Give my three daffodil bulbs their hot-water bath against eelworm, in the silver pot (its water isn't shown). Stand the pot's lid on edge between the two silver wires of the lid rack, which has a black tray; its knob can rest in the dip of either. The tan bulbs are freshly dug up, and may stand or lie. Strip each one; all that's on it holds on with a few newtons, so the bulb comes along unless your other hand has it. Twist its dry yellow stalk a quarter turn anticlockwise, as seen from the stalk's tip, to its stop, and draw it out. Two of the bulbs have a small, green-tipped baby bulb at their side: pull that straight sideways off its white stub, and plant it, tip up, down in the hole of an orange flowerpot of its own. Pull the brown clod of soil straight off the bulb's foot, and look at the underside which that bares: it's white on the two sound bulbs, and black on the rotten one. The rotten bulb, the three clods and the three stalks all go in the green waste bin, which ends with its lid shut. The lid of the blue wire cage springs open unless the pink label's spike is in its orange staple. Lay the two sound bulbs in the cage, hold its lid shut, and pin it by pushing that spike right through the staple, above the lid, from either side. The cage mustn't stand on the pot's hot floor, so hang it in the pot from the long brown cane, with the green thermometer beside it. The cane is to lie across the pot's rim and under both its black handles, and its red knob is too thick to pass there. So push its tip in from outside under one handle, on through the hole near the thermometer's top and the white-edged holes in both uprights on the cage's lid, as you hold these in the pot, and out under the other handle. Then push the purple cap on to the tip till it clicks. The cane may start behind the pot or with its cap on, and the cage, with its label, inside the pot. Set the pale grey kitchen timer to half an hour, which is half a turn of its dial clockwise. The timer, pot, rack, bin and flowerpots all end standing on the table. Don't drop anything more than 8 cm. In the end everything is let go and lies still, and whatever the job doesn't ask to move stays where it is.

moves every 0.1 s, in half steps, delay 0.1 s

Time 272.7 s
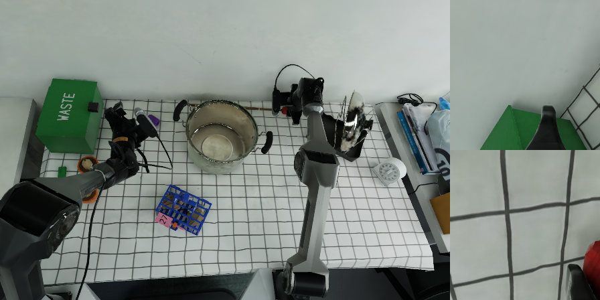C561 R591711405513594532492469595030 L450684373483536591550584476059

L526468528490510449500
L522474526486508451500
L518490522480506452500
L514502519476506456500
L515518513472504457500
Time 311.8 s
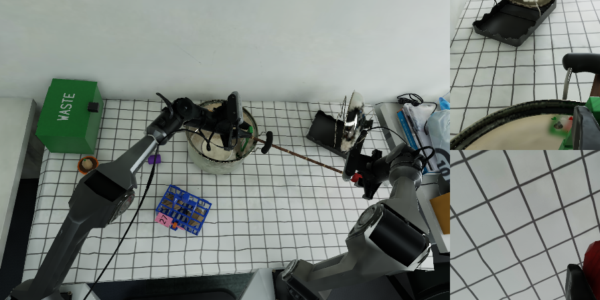C561 R631687329517597517528479594030 L544678359586550511506510401020

L510496497
L508496497
L508498497
L506498497
L506498497
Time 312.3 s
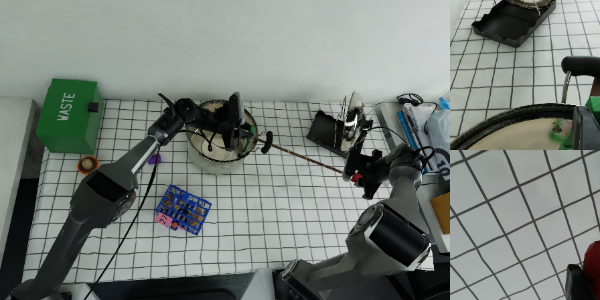C561 R631687329517597517528479594030 L545678359586550511506510401020

L504498498
L504498498
hold
hold
hold
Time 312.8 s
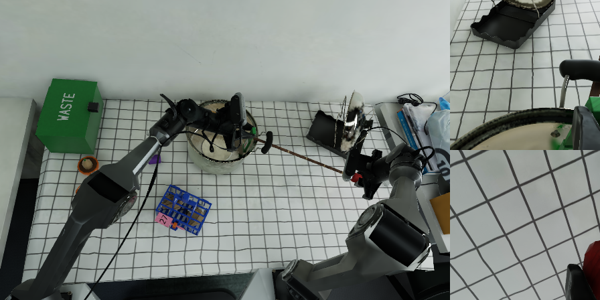C561 R631687329517597517528479594030 L546678359586550511506511401020

hold
L498500500500500500516
L498500500500500500516
L498500500500500500513
hold
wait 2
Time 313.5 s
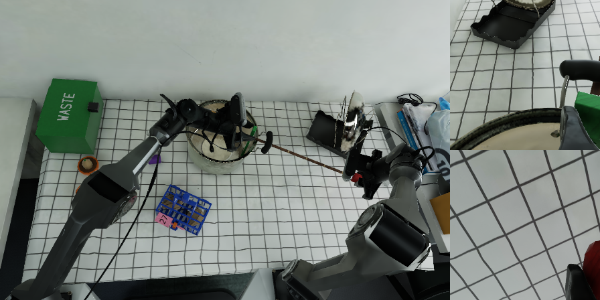C561 R631687329517597517528479594030 L546678359586550511506510401035

hold
L486490501
L472482502
L452466500502498500500
L436452502502496500500
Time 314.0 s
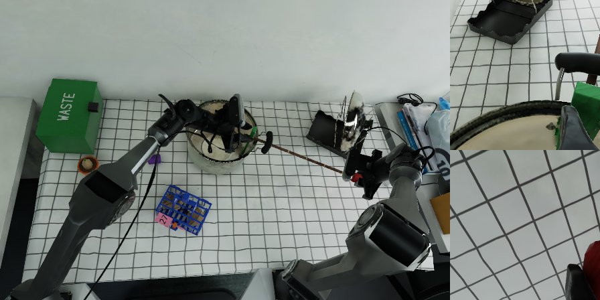C561 R631687329517597517528479594030 L544678358585552510506510401035

L433438512506484505507
L436432518507474509507
L444434519511464515500
L448442520510458519500
L449456512510456519500
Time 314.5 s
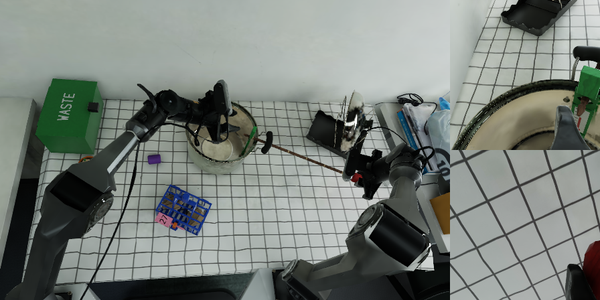C561 R631687329517597517528479594030 L530666361579556525520515403041

L452468502508456519500
L449482491511454517500
L445490485513454515500
L440494477517458510500
L436494472522462504500
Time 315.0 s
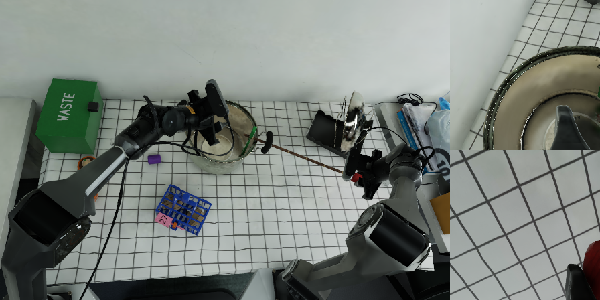C561 R631687329517597517528479594030 L518661359558564551546526415041

L435490466524470496500
L437486462525476488500
L438482456524486480500
L442480451522494474500
L461480466518500479500
